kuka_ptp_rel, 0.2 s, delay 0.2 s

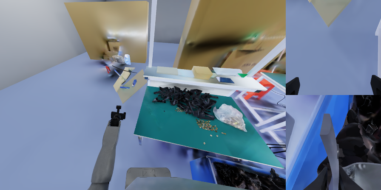R joints 37 -9 -63 55 14 24 69, -100 -640 -135, 58 18 -79, 17 -98 -9, 13. L joints -6 9 1 -97 -1 40 0, 595 305 83, 78 11 -62, 1 -99 -17, 89. Torso joints -275. Base. Camera 157 60 817, 69 0 -72, 0 -100 0

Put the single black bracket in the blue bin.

R: PTP_REL {A1 -0.65, A2 -1.03, A3 0.20, A4 -2.32, A5 0.14, A6 1.35, A7 -0.50}
R: GRIP(8.0)
L: GRIP(89.0)
